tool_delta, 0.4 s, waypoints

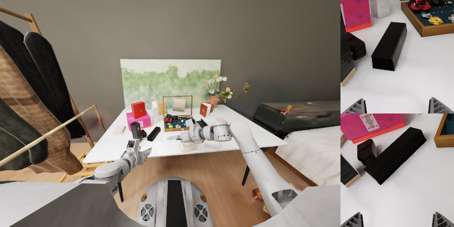R 21 458 524, -61 59 52, 79 40 47, 73. L -165 491 462, 10 52 85, 99 0 -12, 67. Base. Camera 579, 0 44 90, 100 0 0

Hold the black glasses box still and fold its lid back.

R500500500501500500501 L500500500500500500500 B520502497
